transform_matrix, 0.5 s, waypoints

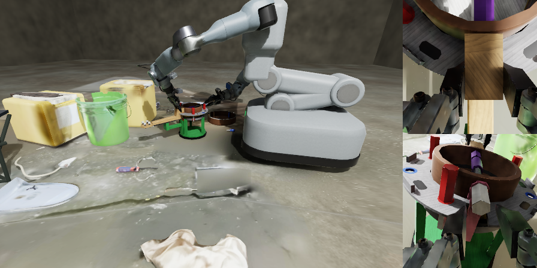R 327 -148 203, 68 68 -26, 73 -62 29, 31. L 470 16 198, -29 -33 -90, -76 65 0, 30. Camera 43 1275 603, 20 -89 -40, -98 -22 0
right matrix: -0.040 0.729 0.684 0.327 0.385 -0.620 0.684 -0.148 0.922 0.290 -0.256 0.203; gripper: 0.031
left matrix: -0.588 -0.756 -0.287 0.470 -0.682 0.654 -0.326 0.016 0.435 0.004 -0.901 0.198; gripper: 0.030

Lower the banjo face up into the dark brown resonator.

right matrix: -0.042 0.730 0.682 0.337 0.385 -0.618 0.685 -0.138 0.922 0.291 -0.255 0.203
left matrix: -0.594 -0.753 -0.283 0.470 -0.684 0.658 -0.314 0.016 0.423 0.007 -0.906 0.198; gripper: 0.000
